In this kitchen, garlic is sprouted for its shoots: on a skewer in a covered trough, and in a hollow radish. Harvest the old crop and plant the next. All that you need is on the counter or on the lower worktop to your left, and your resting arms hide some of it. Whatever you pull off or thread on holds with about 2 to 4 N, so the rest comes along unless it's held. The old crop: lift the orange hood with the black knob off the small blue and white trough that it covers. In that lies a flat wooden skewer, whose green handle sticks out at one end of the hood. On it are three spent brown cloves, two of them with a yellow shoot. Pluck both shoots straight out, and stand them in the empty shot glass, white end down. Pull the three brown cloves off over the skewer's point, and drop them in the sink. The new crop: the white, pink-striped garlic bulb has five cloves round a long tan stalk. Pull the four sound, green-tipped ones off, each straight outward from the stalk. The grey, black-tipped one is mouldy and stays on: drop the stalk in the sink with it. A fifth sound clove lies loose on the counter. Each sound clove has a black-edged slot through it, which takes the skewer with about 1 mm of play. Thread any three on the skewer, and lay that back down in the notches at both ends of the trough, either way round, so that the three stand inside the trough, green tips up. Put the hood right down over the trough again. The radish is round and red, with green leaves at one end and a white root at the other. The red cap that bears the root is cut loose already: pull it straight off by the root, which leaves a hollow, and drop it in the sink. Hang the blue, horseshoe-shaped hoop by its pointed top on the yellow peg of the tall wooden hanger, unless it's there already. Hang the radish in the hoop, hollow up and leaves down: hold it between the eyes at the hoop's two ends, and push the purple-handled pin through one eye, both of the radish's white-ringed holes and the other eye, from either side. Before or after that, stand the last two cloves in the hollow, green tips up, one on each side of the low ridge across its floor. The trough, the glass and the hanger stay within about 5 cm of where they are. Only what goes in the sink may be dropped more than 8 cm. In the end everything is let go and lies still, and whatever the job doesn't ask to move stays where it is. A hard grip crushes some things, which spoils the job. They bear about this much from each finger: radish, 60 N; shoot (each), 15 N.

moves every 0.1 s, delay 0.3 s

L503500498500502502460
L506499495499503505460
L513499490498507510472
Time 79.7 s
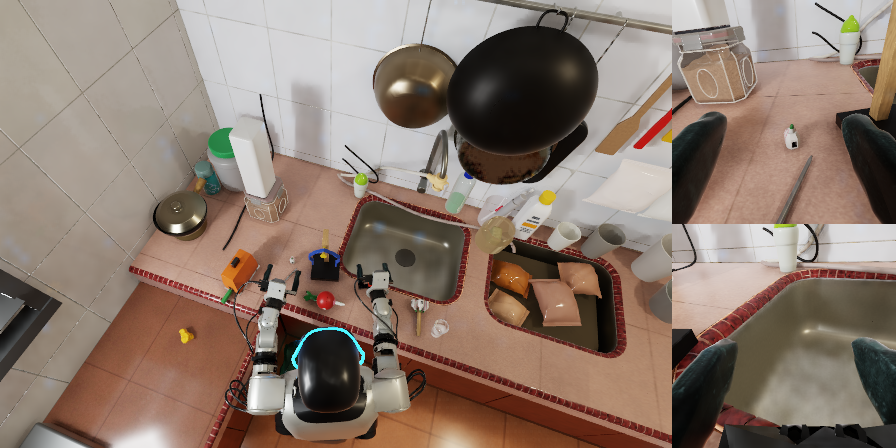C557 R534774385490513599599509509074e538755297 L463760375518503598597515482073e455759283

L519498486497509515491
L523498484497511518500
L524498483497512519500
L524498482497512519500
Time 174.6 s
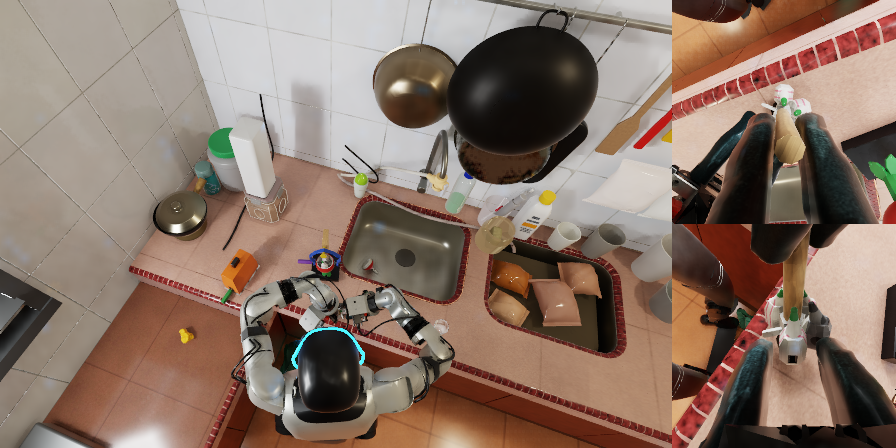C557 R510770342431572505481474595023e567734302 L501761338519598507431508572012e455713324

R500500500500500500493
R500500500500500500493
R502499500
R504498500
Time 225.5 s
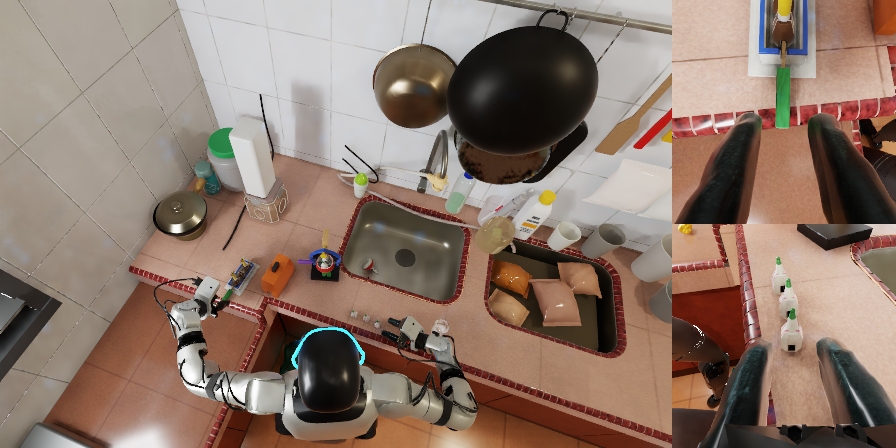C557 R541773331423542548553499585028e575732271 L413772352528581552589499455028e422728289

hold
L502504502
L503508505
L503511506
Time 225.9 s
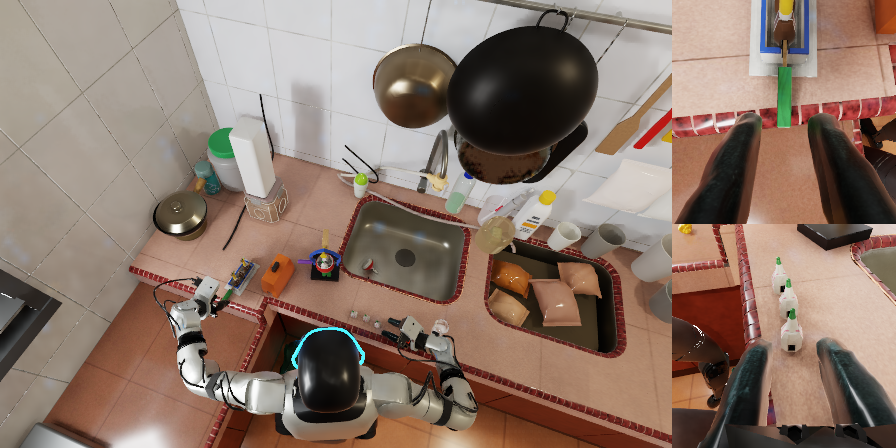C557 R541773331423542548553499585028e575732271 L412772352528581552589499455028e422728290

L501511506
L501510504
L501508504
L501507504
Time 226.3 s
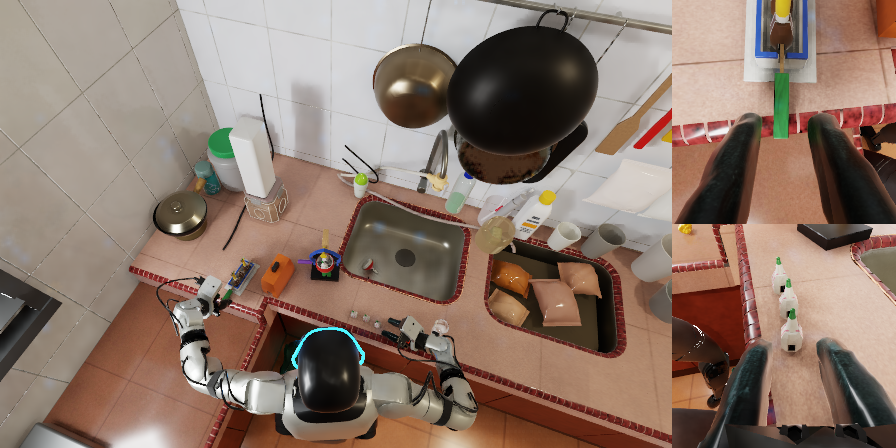C557 R541773331423542548553499585028e575732271 L414775354529581552589498455028e423729292

L501507504
L501507503
L501506502
L500503502
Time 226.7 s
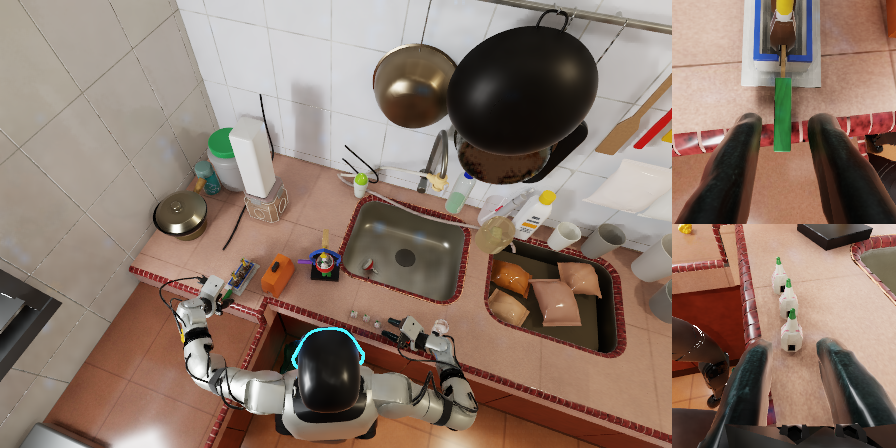C557 R541773331423542548553499585028e575732271 L415778356528581552589498455028e424731294

hold
hold
hold
hold
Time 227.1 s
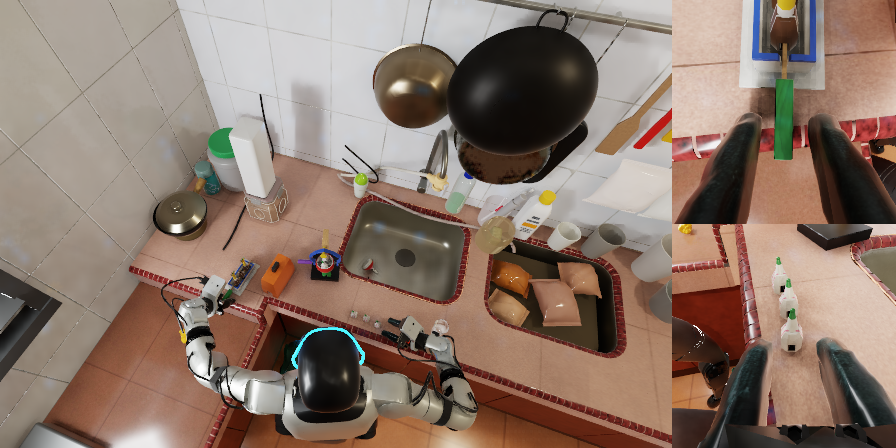C557 R541773331423542548553499585028e575732271 L415779356528581552589498455028e425731295

L501500500499500500472
L501500500499500500472
L500500500499500500486
L500501499500500500491
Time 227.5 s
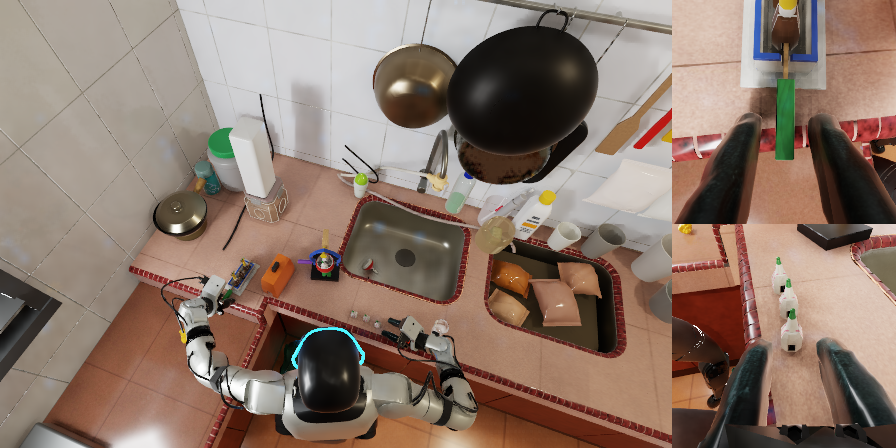C557 R541773331423542548553499585028e575732271 L415780357528581552589498455021e425731295

L500501499500500500491
L500501499500500500491
hold
hold
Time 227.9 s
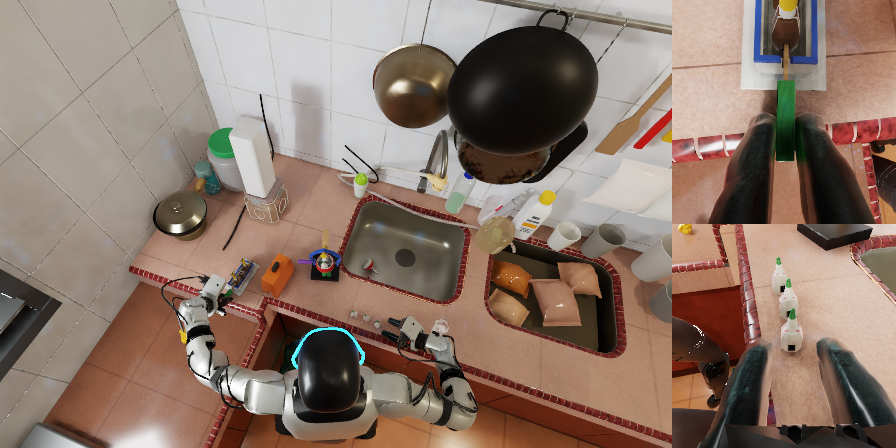C557 R541773331423542548553499585028e575732271 L415779357528581551589498455010e425731295

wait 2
L500496499
L500491499
L500481500
L500472502
R499495501499500500500 L504465502504501499491
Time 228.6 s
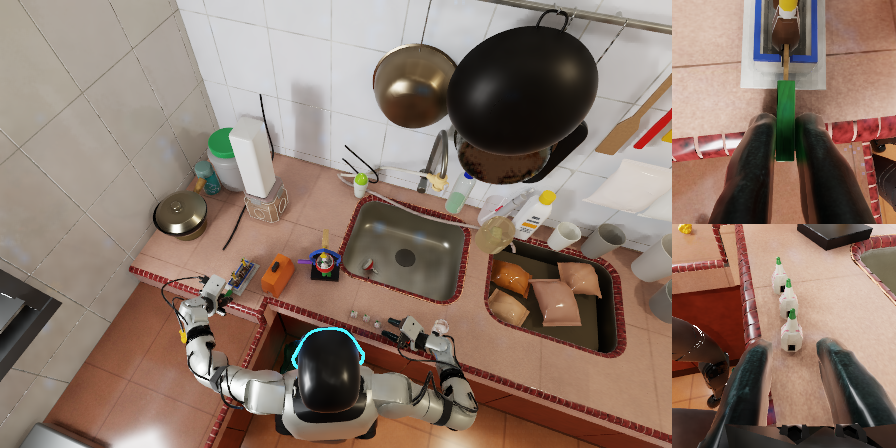C557 R541773331423542548553499585028e575732271 L415779357527581551589498455010e425731295

R497491501498500499500 L509462501506502498491
R492478503496500498500 L520460498512504496491
R489469505495501498500 L528459496516506495491
R487462506494501498500 L538456496520509495491
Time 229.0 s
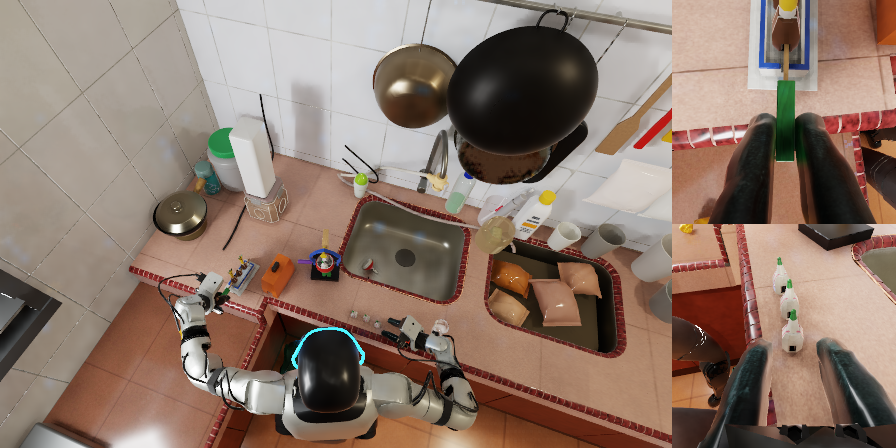C557 R541772331423542547552500585028e576730271 L415771355527582550589498455010e422728292

R487461507494501499500 L543452498524511497491
R491467507495501499500 L543457497522513500491
R495474507496502500500 L541461498519513502491
R499482506497502500500 L533469499515511502491
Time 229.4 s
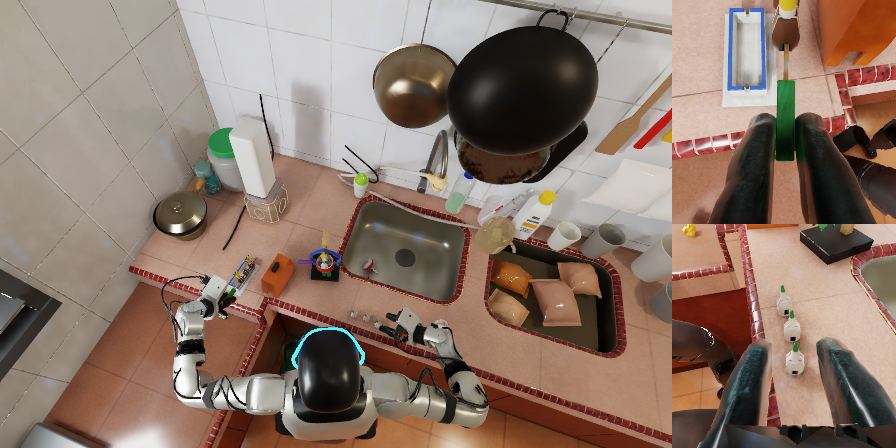C557 R538762332425549544552503585028e578720272 L424762351534574558586501448010e420726282

R502487505 L533478496511512504491
R505490505499500501500 L535484495508513506491
R505493504 L530488495506511505491
R507496503500500501500 L531493495503512506491
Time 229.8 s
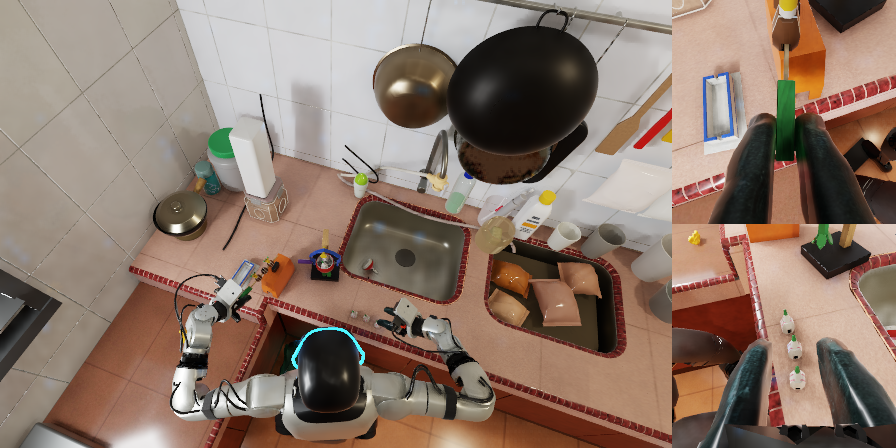C557 R536754334426552542553507585028e579712274 L438752349542564565576513437010e419726275

R508499502501500501500 L535497494501514508491
R507498503 L528498495500512507491
R506499502502500502500 L529503494498512507491
R506501501502500502500 L533505494497513508491
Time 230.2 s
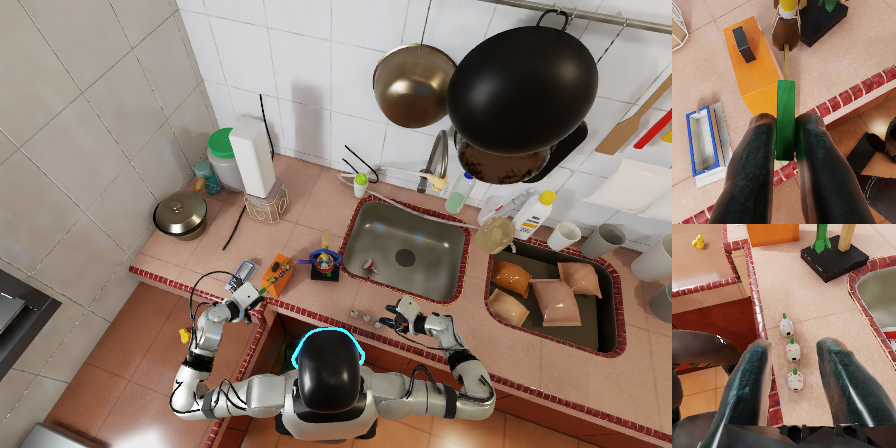C557 R537752334425551541552509585028e579711275 L449749347547564561564523427010e419725277

R505501501 L527505495497510506491
R504501501503500501500 L526511493494510507491
R504500500503499502500 L530511494493512508491
R504500500503500502500 L526508495495511507491
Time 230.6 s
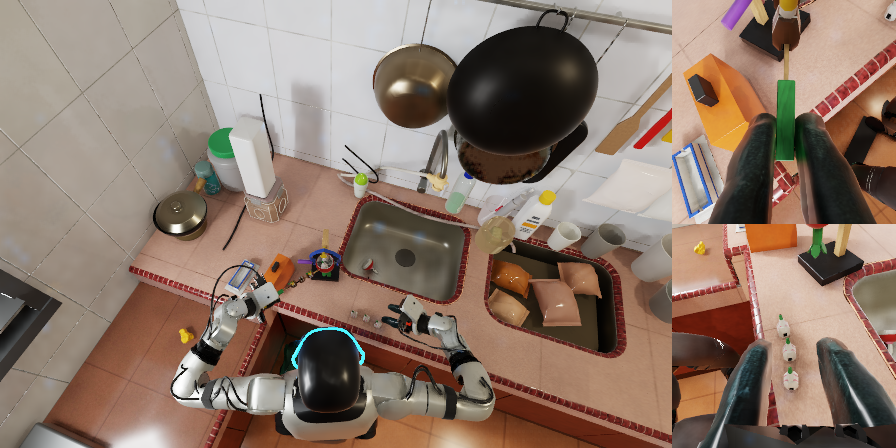C557 R539751335423549542552509585028e579712274 L460748347550568553550528418010e419722283

R503500500503500502500 L524513493493510508491
R502499500503499502500 L528512495493511509491
R502499500 L525508498495510507491
R501499500503500502500 L523512497493509508491
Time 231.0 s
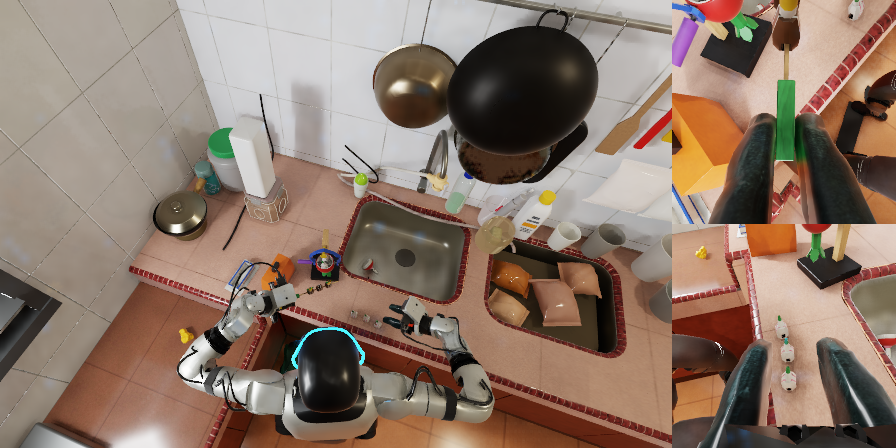C557 R540752335422546543551508586028e579714274 L471750344552575541534525410010e421721293

R500499500503500502500 L527511498493511508491
R501499500503500502500 L524507500496509507491
R501499499503499502500 L523510500495509507491
R500498499503499502500 L525508501495510507491
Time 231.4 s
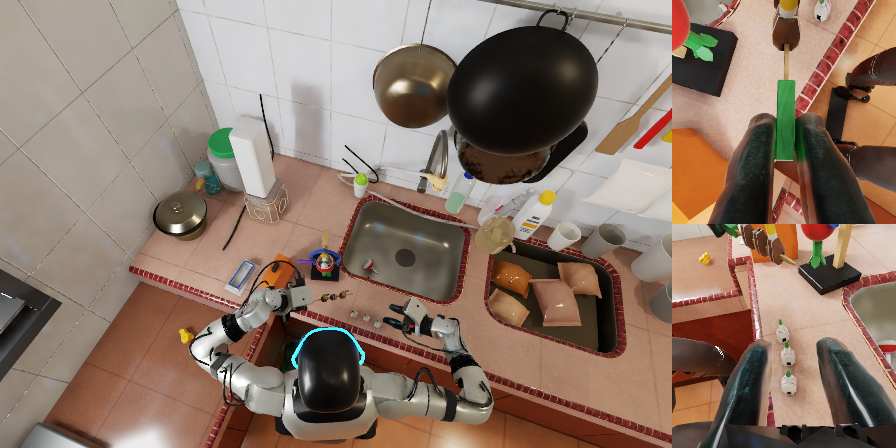C557 R540751335420542543550507586028e579716273 L480753342550582527519520404010e426721304

R500499500502499502500 L525506502496510506491
R500499500502500501500 L520505502497508505491
R500499500502500501500 L518504502497507504491
R500499499 L518502503498506503491
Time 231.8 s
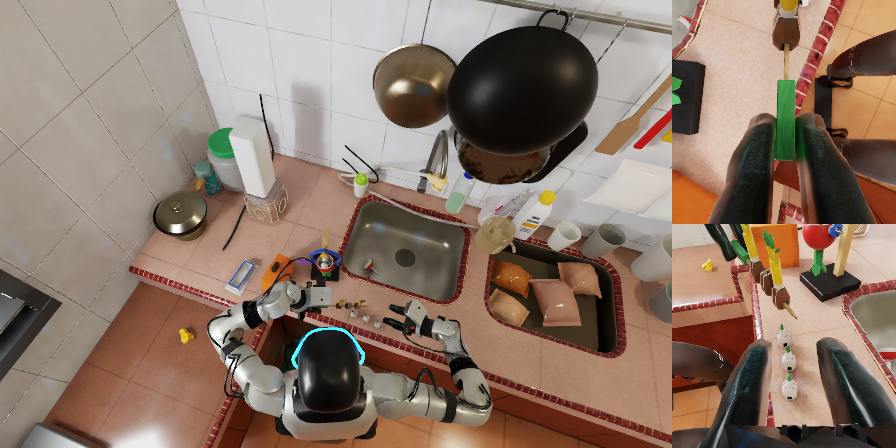C557 R539750334418537544549505587028e579717272 L492756341546588511500512401010e436720315

R499498500503500501500 L515501504499505502491
L513499505500504502491
L510498505501504501491
L509497504501503501491
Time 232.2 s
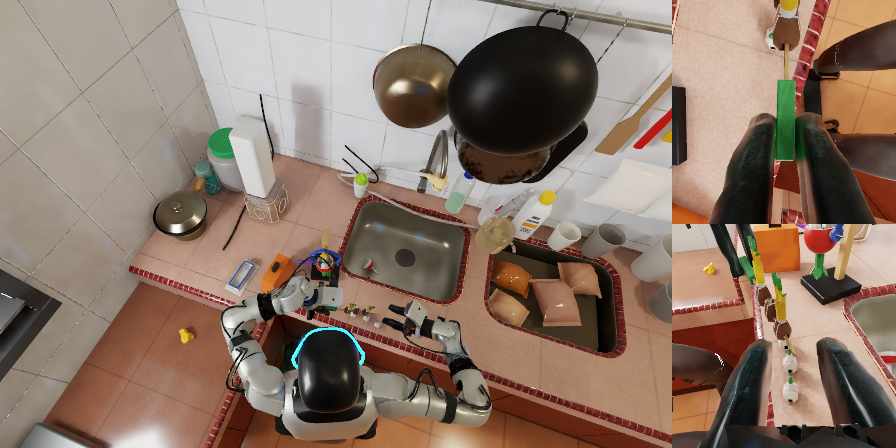C557 R539750334418536544549505587028e579718272 L498758340542591502492506400010e442718319

R500499500501500501500 L510497504501503500491
L510497504502503500491
L509497505502503500491
R500499500 L508496505502503500491
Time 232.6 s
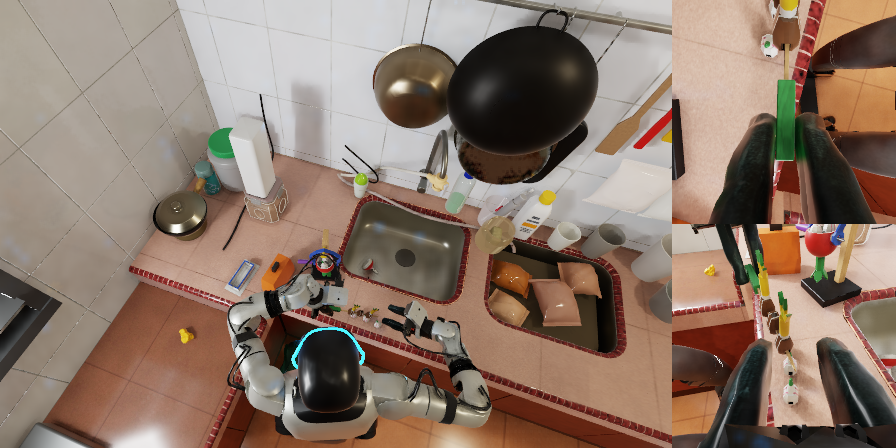C557 R539750334417534544548504587028e579719272 L501759340540592497487502401010e446718321

L507496505
L505496504
L504495504503501499491
L504495504503501499491
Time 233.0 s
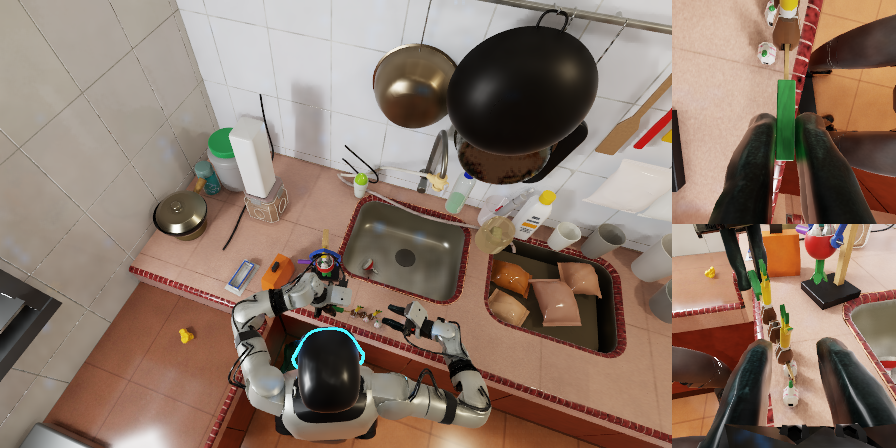C557 R539750334417533545548504587028e579719271 L503760340539592494484501401010e448717322

L504495504503501499491
L504495504503501499491
L503496504
L502497503
L502498502
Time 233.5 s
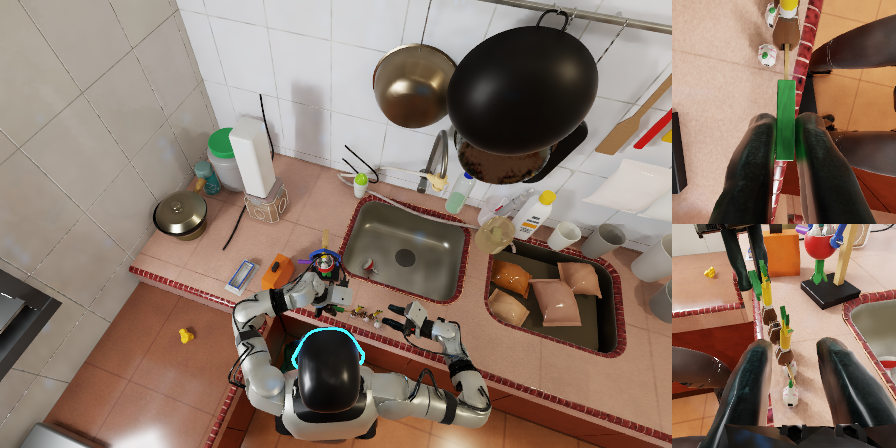C557 R539750334417533545549504587028e579719271 L503760340539592495484501401010e449717322

L501498501
hold
hold
hold
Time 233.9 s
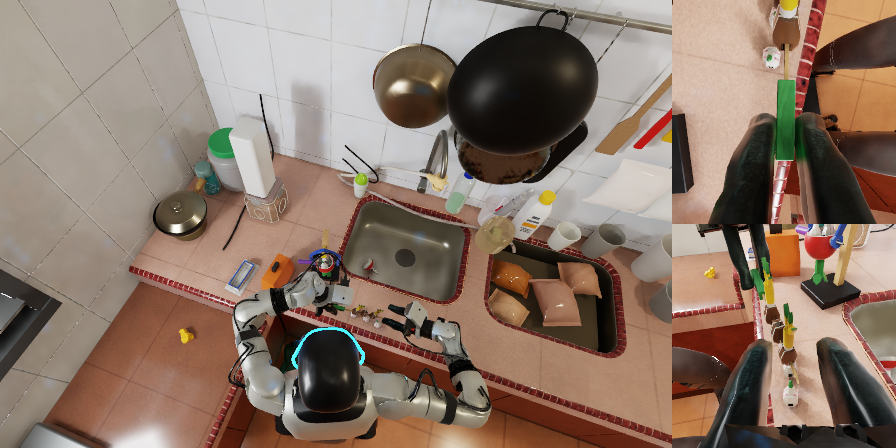C557 R539750334417533545549504587028e579719271 L504759341539592496483503401010e449717322

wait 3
R496502502
R492504504
R490506505
R490508504499500501500
R491507503
R492507503
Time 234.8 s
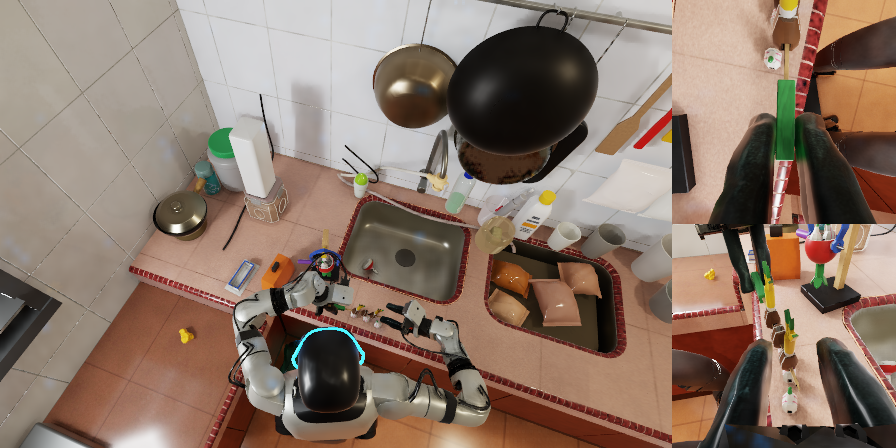C557 R537749335417532545548503588028e579720272 L504759341539592496483503401010e449717323

R493507503
R493506502
R494505501
R494504502
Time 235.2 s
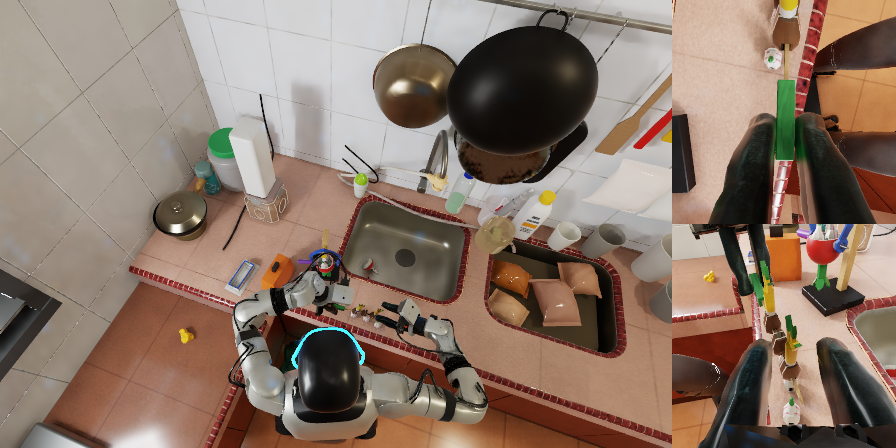C557 R534751336416531545548504588028e578722274 L504759341539592496483503401010e449717323

R496503502
R498503500
R499502499
R499502500
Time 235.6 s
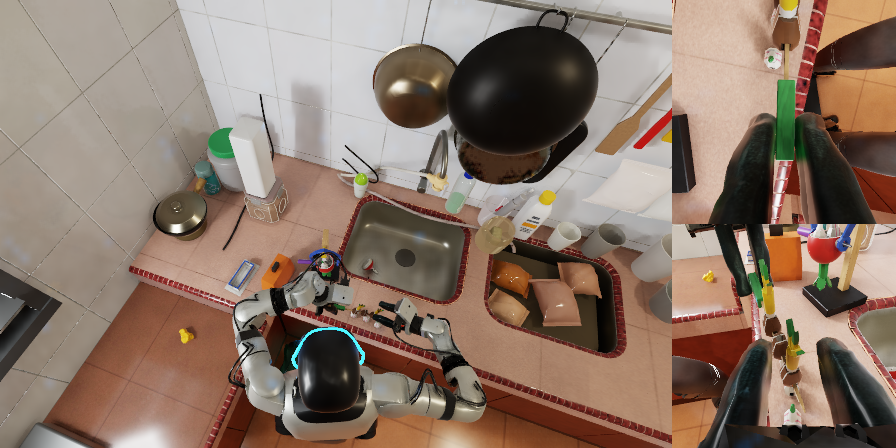C557 R532752337416532545548504588028e578723274 L504759341539592496483503401010e449717323

hold
hold
R500501500499500500495
R500500500500500500495
R500500500500500500492
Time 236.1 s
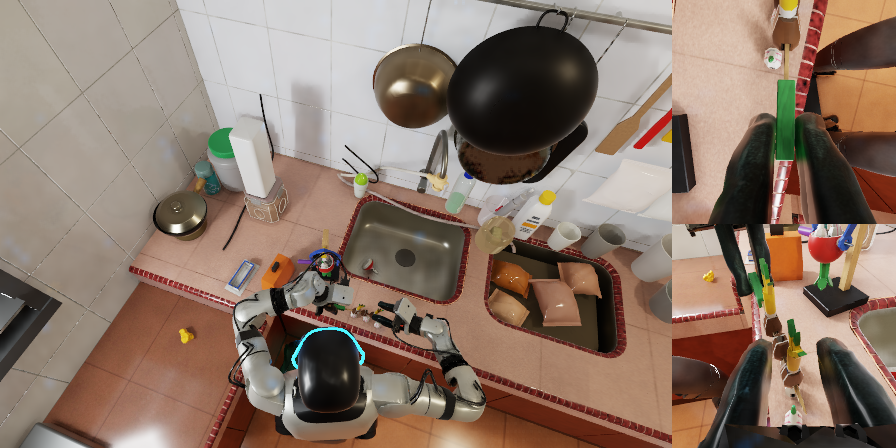C557 R532752337416532544548504588028e578724275 L504759341539592496483503401010e449717323

R500500500500500500492
R500500500500500500492
R500500500500500500492
R500500500500500500494
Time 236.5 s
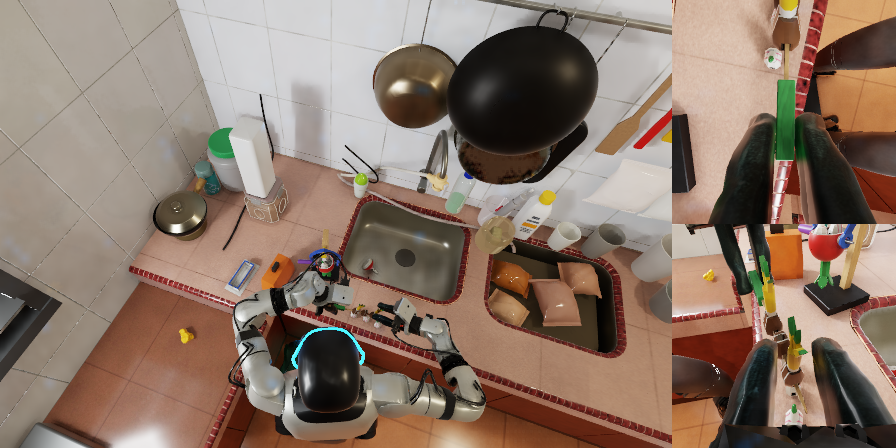C557 R532753337416532544548505588019e578724275 L504759341539592496483503401010e449717323

hold
hold
hold
hold
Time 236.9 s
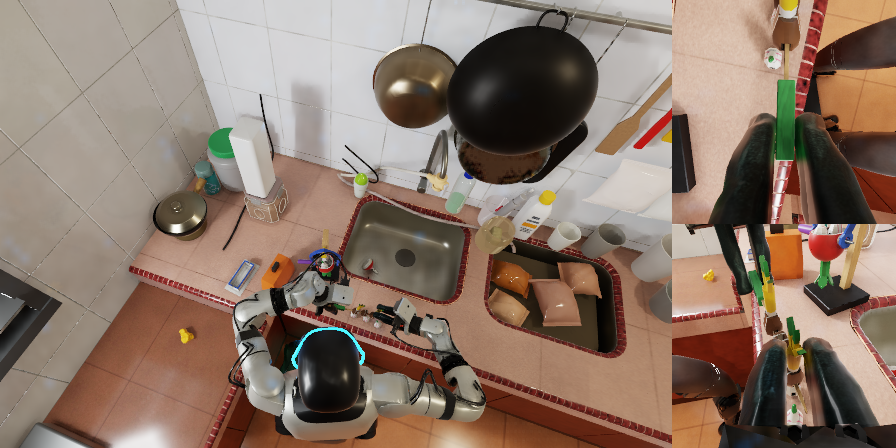C557 R532753337416532544548505588010e578724275 L504759341539592496483503401010e449717323

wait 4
R500498500
R500496500
R501492500
R502488499
R507486499500501500500
R511486499500502500500
R523490497499505498500
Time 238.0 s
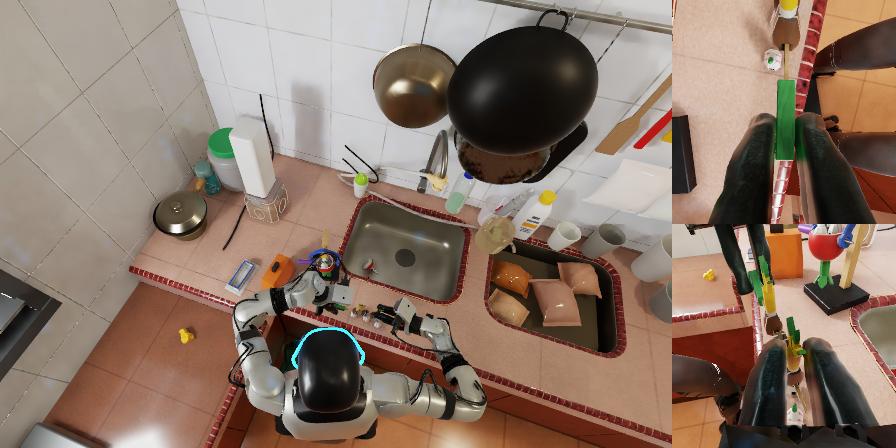C557 R532752337417533544548505587010e578722274 L504758341540592496483503402010e449717323

R534494495498508496500
R532494497499507496500
R533492499500507495500
R536494499499508494500
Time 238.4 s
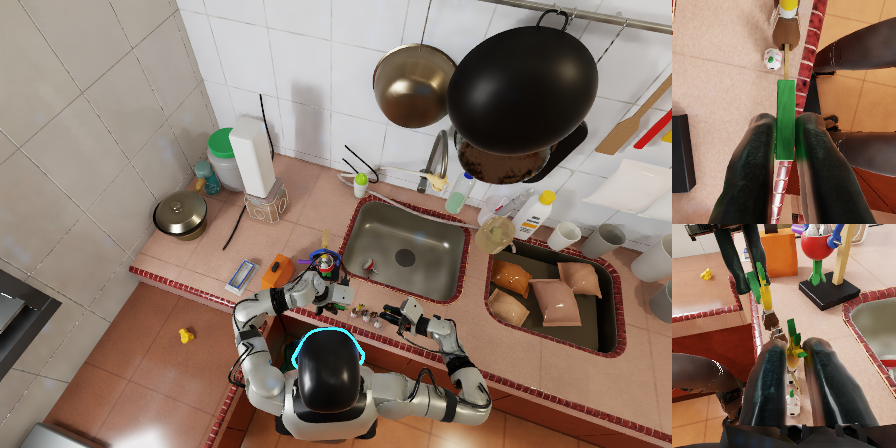C557 R536749336418535546551506586010e579718273 L504759341539592496483503401010e449717323

R541495497498509494500
R529495499499506496500
R530496499498507495500
R535499496497509495500
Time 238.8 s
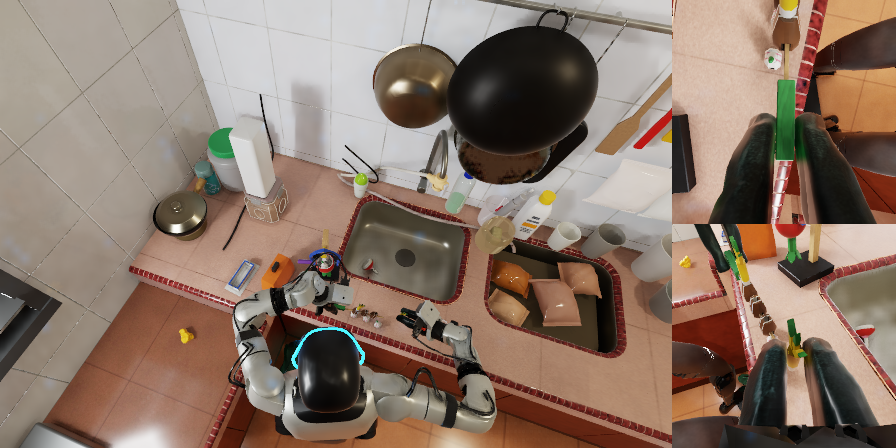C557 R550749333427543552560506580010e579713268 L504759341539592496483503401010e449717323

R543500495496511493500
R531499497498508495500
R528501497498507495500
R527502496497507496500
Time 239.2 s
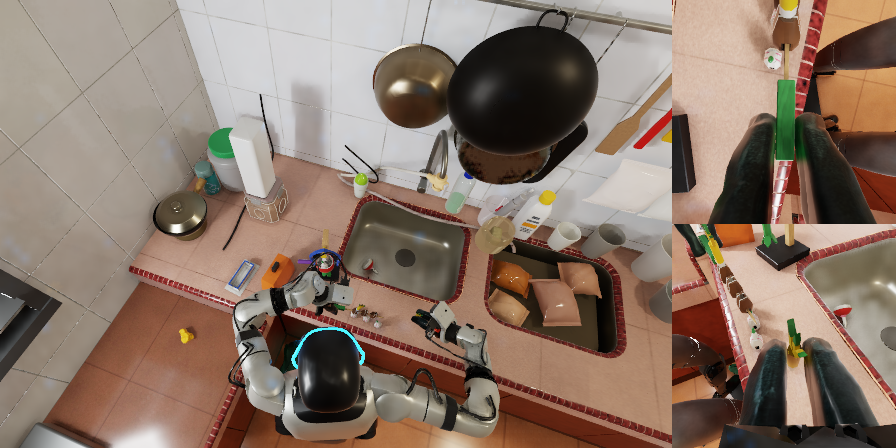C557 R560749333433548556566505575010e578711267 L504759341539592496483503401010e449717323

R528504495497508495500
R524503495497507496500
R520502496498505497500
R516502497498504497500
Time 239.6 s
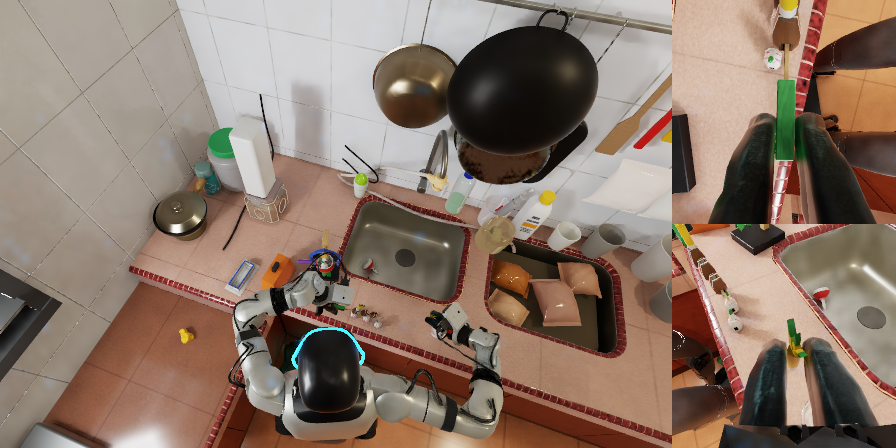C557 R570749332441553561573502569010e578710266 L504759341539592496483503401010e449717323

R513502497498504498500
R511503497498503498500
R512502497498503498500
R512503497498503498500
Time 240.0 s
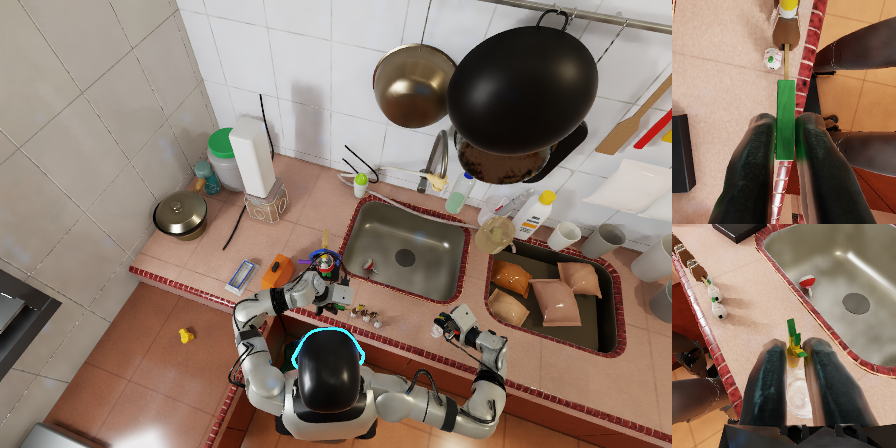C557 R577750331448557563577501563010e578710266 L504759341539592496483503401010e449717323

R508502497498502498500
R507502498
R507501498499502499500
R506501498
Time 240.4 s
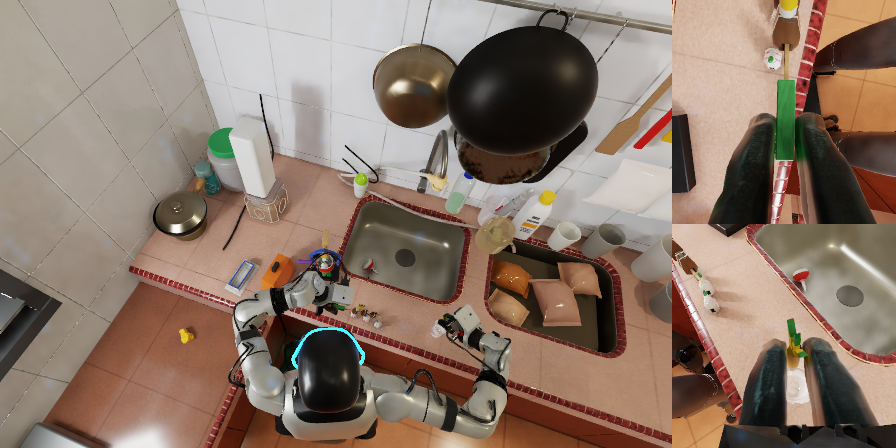C557 R580751331450559564579500561010e578710266 L504759341539592496483503401010e449717323

R504501498
R503500499
R503500499
R503500499
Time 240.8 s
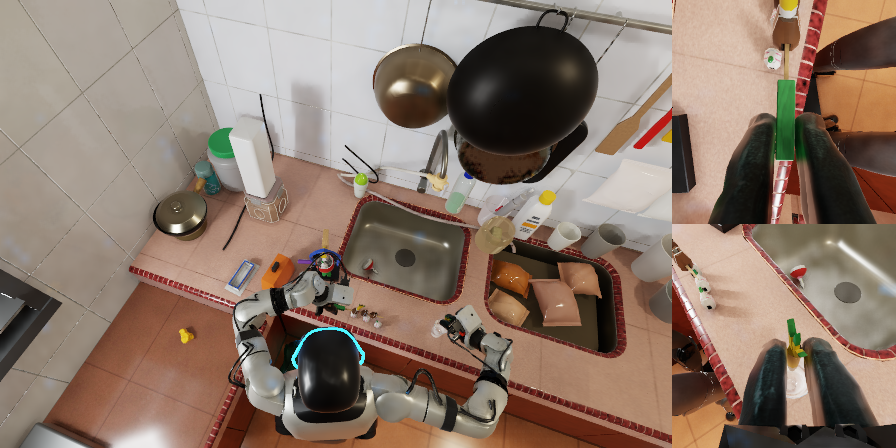C557 R581751331451559564580500560010e578710266 L504759341539592496483503401010e449717323

R503500499
R503500499
hold
hold
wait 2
